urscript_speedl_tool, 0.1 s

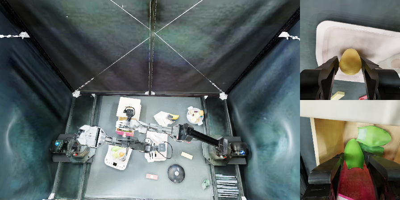R -172 1191 342, -36 92 18, 93 37 -4, 33. L 47 1223 187, 38 92 4, -9 0 100, 35. Camera 1244, 1 90 43, 100 -1 0

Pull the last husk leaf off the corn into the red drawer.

speedl(in_tool([0.000, 0.000, 0.000, 0.00, 0.00, 0.00]), a=5) # right
rq_move(255) # right
speedl(in_tool([0.000, 0.000, 0.000, 0.00, 0.00, 0.00]), a=5) # left
rq_move(255) # left
